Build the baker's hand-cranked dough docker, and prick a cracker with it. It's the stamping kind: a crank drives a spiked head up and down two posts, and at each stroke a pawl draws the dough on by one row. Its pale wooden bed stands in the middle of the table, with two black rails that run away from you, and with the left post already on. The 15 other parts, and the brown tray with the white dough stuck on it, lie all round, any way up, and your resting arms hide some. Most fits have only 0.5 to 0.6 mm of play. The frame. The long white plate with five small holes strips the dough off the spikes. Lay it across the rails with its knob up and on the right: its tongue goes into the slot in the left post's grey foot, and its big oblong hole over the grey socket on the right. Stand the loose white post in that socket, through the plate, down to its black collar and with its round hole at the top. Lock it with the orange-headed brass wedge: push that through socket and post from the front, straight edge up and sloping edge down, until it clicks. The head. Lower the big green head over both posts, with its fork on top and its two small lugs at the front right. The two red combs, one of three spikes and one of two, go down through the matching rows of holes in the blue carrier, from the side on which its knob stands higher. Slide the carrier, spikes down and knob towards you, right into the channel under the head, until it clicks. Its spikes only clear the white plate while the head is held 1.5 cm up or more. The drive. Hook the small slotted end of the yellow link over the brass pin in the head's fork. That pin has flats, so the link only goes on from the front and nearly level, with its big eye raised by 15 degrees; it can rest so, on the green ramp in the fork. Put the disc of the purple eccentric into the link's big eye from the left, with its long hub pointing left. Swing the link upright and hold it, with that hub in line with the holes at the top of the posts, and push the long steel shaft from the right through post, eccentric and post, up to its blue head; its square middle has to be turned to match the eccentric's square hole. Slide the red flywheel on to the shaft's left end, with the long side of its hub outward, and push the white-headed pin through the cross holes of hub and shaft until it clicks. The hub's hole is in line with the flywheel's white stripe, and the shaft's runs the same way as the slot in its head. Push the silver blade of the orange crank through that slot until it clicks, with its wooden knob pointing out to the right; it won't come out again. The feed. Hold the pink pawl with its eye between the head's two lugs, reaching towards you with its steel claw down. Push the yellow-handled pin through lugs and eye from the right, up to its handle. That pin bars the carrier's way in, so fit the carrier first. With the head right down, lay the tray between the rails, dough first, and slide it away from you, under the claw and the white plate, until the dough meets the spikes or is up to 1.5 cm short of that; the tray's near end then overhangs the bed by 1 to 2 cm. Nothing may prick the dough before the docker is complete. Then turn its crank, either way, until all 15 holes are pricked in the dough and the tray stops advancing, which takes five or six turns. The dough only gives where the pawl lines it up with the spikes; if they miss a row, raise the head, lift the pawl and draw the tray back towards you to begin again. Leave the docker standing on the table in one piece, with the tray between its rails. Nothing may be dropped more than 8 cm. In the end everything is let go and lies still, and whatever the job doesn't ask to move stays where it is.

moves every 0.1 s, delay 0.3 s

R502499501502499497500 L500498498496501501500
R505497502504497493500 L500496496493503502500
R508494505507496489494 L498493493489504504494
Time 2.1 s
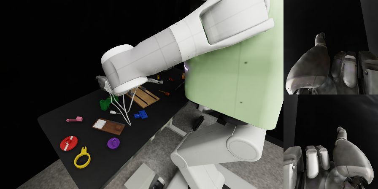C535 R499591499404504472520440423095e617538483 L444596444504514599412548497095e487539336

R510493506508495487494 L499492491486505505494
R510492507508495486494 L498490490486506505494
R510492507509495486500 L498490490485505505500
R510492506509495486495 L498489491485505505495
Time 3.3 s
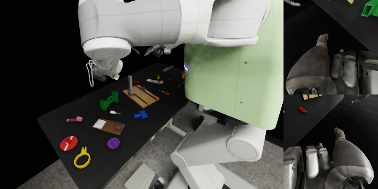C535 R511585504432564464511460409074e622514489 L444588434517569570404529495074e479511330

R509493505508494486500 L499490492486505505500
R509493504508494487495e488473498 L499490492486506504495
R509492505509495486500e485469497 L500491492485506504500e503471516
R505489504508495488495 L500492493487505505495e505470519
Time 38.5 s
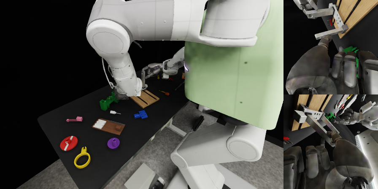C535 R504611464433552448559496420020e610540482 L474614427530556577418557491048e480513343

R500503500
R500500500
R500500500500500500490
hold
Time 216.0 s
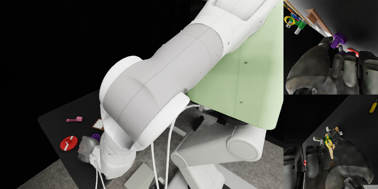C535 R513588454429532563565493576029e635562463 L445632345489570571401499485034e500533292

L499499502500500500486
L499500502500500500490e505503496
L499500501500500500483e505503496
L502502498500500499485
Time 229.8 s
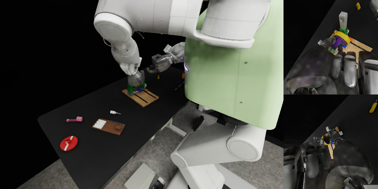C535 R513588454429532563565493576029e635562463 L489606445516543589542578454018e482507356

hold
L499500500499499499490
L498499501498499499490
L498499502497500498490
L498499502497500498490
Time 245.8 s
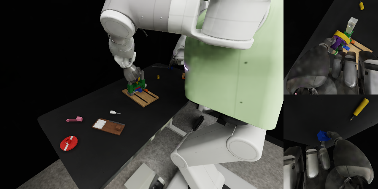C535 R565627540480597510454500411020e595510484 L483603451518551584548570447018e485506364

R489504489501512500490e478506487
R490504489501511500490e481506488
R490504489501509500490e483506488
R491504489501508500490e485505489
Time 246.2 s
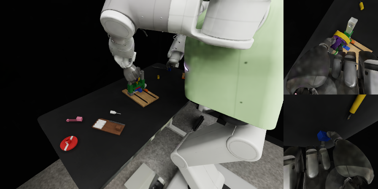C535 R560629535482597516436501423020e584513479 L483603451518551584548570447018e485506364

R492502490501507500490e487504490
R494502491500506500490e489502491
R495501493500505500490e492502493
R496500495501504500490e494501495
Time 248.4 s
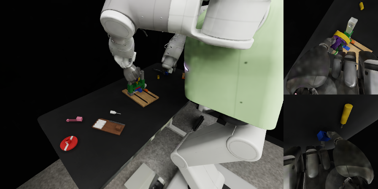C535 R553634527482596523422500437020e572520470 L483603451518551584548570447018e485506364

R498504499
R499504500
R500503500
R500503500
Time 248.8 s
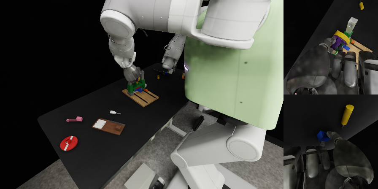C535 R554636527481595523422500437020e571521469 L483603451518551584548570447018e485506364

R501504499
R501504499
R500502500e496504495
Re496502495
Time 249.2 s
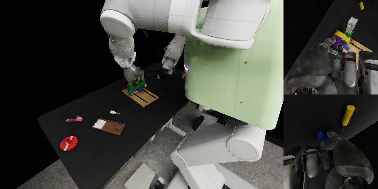C535 R553637527481595523422500437020e571522468 L483603451518551584548570447018e485506364

R499501499
hold
R500500500
hold
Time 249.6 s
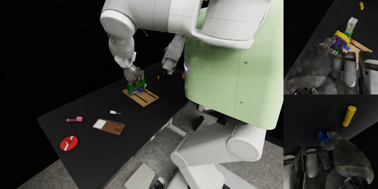C535 R554637527481595523422500437020e570523467 L483603451518551584548570447018e485506364

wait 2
R500500500500500500514
R500500499500500500509
R501499498500500500514
R501498497500500500509
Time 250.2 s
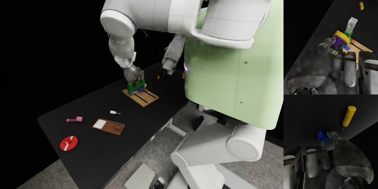C535 R554637527481595524422500437020e570523467 L483603451518551584548570447017e485506364

R501494497500500500505
R501491498
R501487499
R502484498
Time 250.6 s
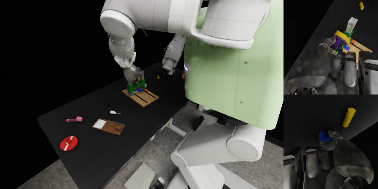C535 R554637526481595523423500437031e570522467 L483603451518551584548570447017e485506364

R502482499
R502481499
R501485499e495486496
R500490499e495491495
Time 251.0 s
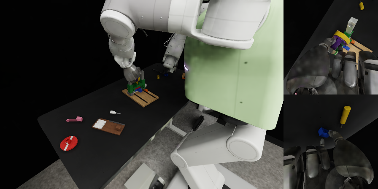C535 R555631525481596523423500437032e570515468 L483603451518551584548570447017e485506364

R499495499
hold
hold
hold
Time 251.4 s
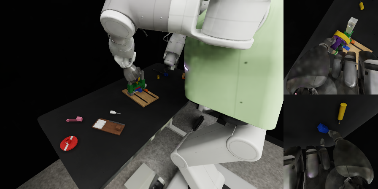C535 R555626524481595523422500437032e569510467 L483603451518551584548570447017e485506364

R502498503500502501500e503498503
R507493509498506503500e511492511
R512487515495510507500e523484520
R514481519493513511500e535478527
R514476521491515514500e545475529
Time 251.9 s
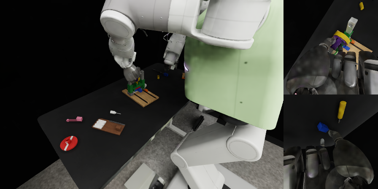C535 R556625525480595523421498439032e571508469 L483603451518551584548570447017e485506364

R511471520490515517500e553474527
R506467519491515520500e559477523
R502466518491513521500e560482518
R500466515492511520500e557487511
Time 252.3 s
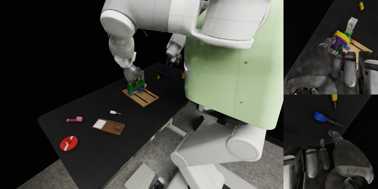C535 R561616533467593517413477457032e586499479 L483603451518551584548570447017e485506364

R498468512494509518500e550492506
R498474509496506514500e538496503
R499484506498503509500e523498501
R500494502499501503500e508500500
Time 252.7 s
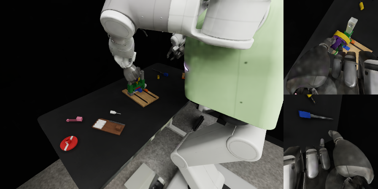C535 R561601540443581513419447477032e609492486 L483603451518551584548570447017e485506364

hold
hold
hold
hold
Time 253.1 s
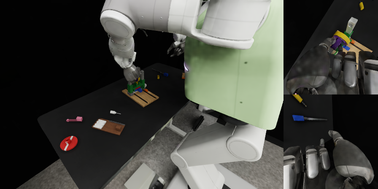C535 R561596542435575513424438482032e619491487 L483603451518551584548570447017e485506364

R498502498499500501500e500502500
R494506493497501503500e500505501
R488512486494503505500e500510502
R483517479491505507500e499514503
R481521473489507509500e500518503
R477522468486509511500e501521503
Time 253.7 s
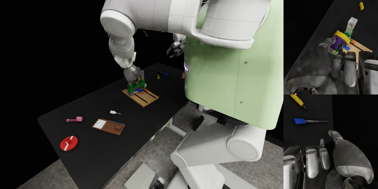C535 R558597539433573512426435485032e619493487 L483603451518551584548570447017e485506364

R476523466484511512500e502525503
R476523465482513513500e504527502
R478521465480516513500e506529501
R480518468480518513500e508529500
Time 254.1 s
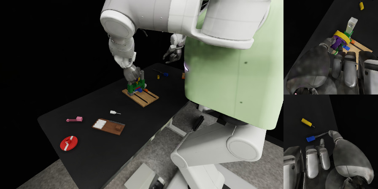C535 R548606527423564507437423507032e619501489 L483603451518551584548570447017e485506364

R484516473480520513500e510529498
R488514479479523512500e513530497
R493512485478524511500e515529495
R498511492479525510500e516526494
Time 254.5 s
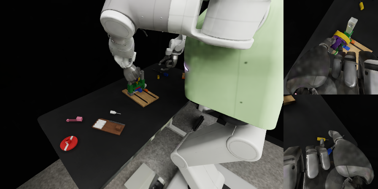C535 R538613512414549511461420545032e622513489 L483603451518551584548570447017e485506364

R504510499480527509500e518524493
R509509505480527508500e520522491
R515508510481526507500e520519491
R520508514483526506500e521515491
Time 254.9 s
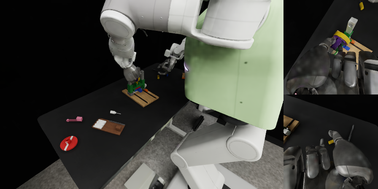C535 R534617507414540531498437578032e628525487 L483603451518551584548570447017e485506364

R523508517484525505500e520513490
R525507518485524504500e519510491
R527507518487522503500e518507491
R527505518489519503500e516505492
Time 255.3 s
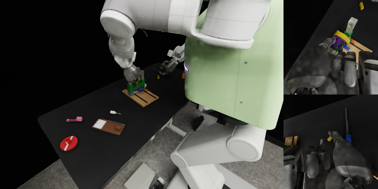C535 R540619513426542552538463585032e637533483 L483603451518551584548570447017e485506364

R525504516490517502500e514504493
R522504514492514502500e512503494
R519503511494511501500e509501495
R514502508496508501500e507500497
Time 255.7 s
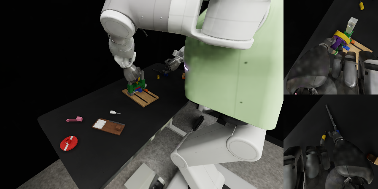C535 R551620521442550564565481573032e644536480 L483603451518551584548570447017e485506364

R508501504498505501500e504500498
R503500501e502500499
hold
hold
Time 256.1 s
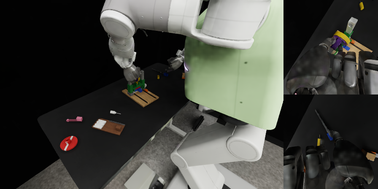C535 R557621525451554568576488564032e648536478 L483603451518551584548570447017e485506364

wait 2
R498504499499499502500e499507497
R496512497497499506500e498520491
R500522492494500509500e498529484
R506522491494500506500e500524485
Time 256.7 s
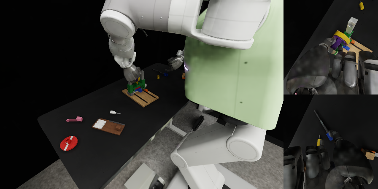C535 R558621526451554568577489563032e648538477 L483603451518551584548570447017e485506364

R505511494497500502500e501510493
R500502498
hold
hold
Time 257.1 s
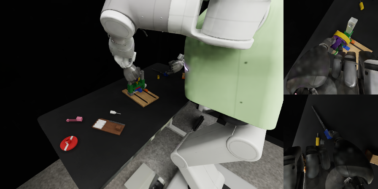C535 R558628524446554565577500564032e647546472 L483603451518551584548570447017e485506364

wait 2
R498504502500500500505
R496508504500500500505
R494509504
R494509504499499500500
R494509505
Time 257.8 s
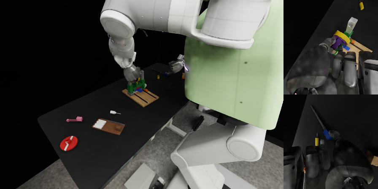C535 R558629525446553565577501563035e646547472 L483603451518551584548570447017e485506364

R494510506
R496506502
R496503501
R497505503
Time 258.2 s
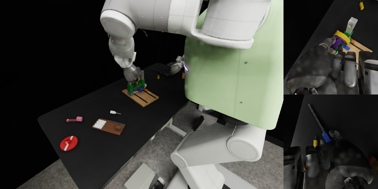C535 R556634527446554564577501564036e641551472 L483603451518551584548570447017e485506364

R497504501
R498502500
R499502500500500500490
R498503499500500500490
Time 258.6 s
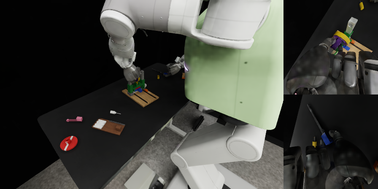C535 R555636528446554564577501564036e638553471 L483603451518551584548570447017e485506364

R499503499500500500485
R499503499500500500489
R499502499500500500482e498497504
R500501499500499499483e499496504
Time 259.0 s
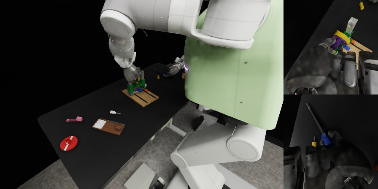C535 R554637528446554564577501564025e636553471 L483603451518551584548570447017e485506364

R501501499500499499483
R501501499500500500483
hold
hold
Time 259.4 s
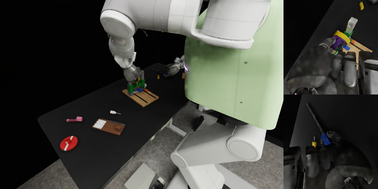C535 R553637528446554564577501564020e636553472 L483603451518551584548570447017e485506364

hold
R501494499
R501487499
R501477502
R501471502
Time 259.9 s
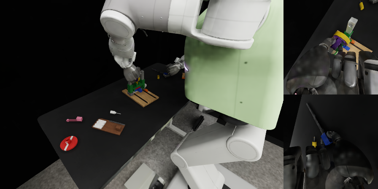C535 R554637528446554564577501564020e637552472 L483603451518551584548570447017e485506364

R501475502
R501481502
R500490501
R500497501
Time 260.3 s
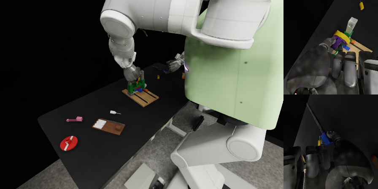C535 R554627528446554564577501564020e642548474 L483603451518551584548570447017e485506364

hold
hold
R500499500500500500490e500499501
R499499500502498498490e500498501
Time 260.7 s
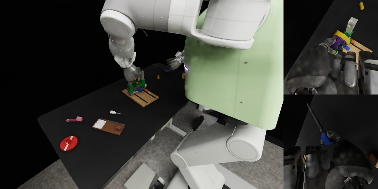C535 R554624528446554564577501564020e644545474 L483603451518551584548570447017e485506364

R498499501506496497490e499498502
R498499501509494496490e499497502
R498498501511493495490e499496503
R497497501513491494490e499494504
R496496501516490494490e499494504
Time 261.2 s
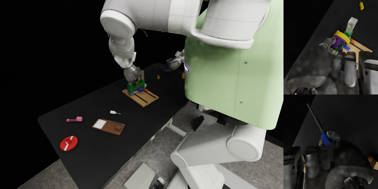C535 R554624528445552565574494567020e644544475 L483603451518551584548570447017e485506364

R495493502518489494490e499493504
R494492501519487493490e499493505
R492490502521486494490e499492505
R491488500522484495490e499492505
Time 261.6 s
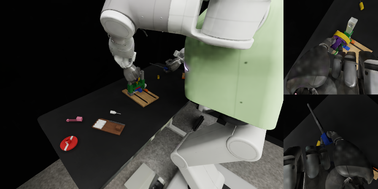C535 R552622528440542567562472573020e644542476 L483603451518551584548570447017e485506364

R490486498523483495490e500491505
R489485496523483496490e500491504
R488484493523482497490e500491504
R488484490522481498490e501490504
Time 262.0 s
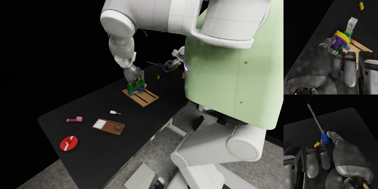C535 R549618528427527563540442571020e643539478 L483603451518551584548570447017e485506364

R488484487521480498490e501491504
R489484484521480499490e501491503
R490485481520480500490e501491503
R491487479518480500490e501491503
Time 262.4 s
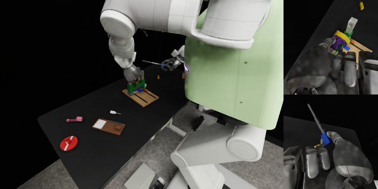C535 R543612524412511546519418555020e643535480 L483603451518551584548570447017e485506364

R492489477516481500490e501492502
R494491476515482500490e502493502
R497492476514482500490e502493501
R498494478512484500490e502494501
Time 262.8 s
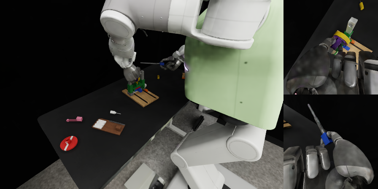C535 R539606515402501518504405532020e644531481 L483603451518551584548570447017e485506364

R499496480510486500490e501495501
R500497482508488500490e502495501
R501497486506490500490e502496501
R501498489504493500490e501497500
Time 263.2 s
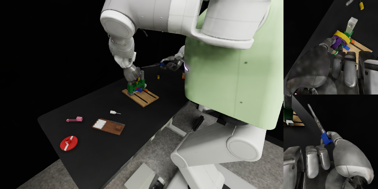C535 R538603504400501492498401512020e645529482 L483603451518551584548570447017e485506364

R501499494502496501490e501498500
Re500499500
hold
hold
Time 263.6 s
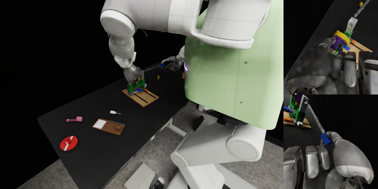C535 R538602498402501479498400504020e645527482 L483603451518551584548570447017e485506364

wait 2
R499501499
R498501498
R498501498501499500490
R498502498
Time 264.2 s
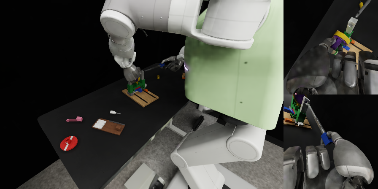C535 R538602498402501478498400503020e645527482 L483603451518551584548570447017e485506364

R497501498501499501490
R497501498
R499501499
hold
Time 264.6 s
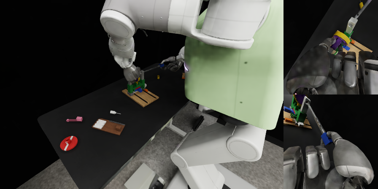C535 R537603498403501477499400502020e644528482 L483603451518551584548570447017e485506364

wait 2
R499501498
R498501497
R497500497
R497500498
R497500498
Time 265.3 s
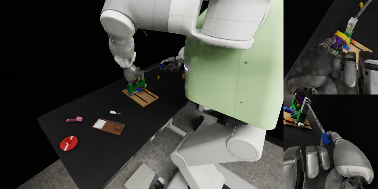C535 R536603497403500477499400502020e644528482 L483603451518551584548570447017e485506364

R497500498
R497500498
R498500498
R498499498
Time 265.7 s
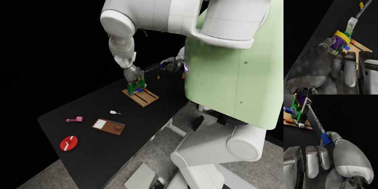C535 R535603496403501476499400502020e643528483 L483603451518551584548570447017e485506364

R497499498
R496500498
R497500498
hold
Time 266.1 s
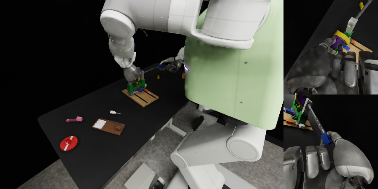C535 R535603495403501476499400502020e643529483 L483603451518551584548570447017e485506364

hold
hold
hold
R497499498
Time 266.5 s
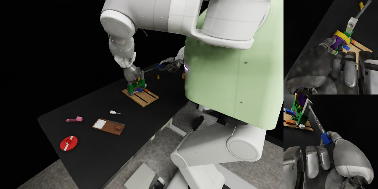C535 R534603494403501476499400502020e642529483 L483603451518551584548570447017e485506364

R495499496500499501490
R494499495
R494500495
R496500496
R496499496
R496500496
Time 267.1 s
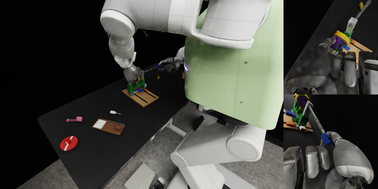C535 R532603493403500476500400502020e641530483 L483603451518551584548570447017e485506364

R496500497
R497500497
R497500497
R497500498
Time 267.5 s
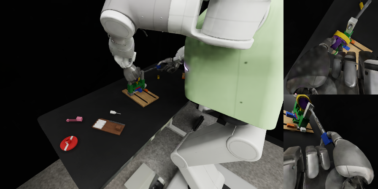C535 R530603491403500476500400502020e640530483 L483603451518551584548570447017e485506364

R497500498
R497499498
R497499498
R497500498
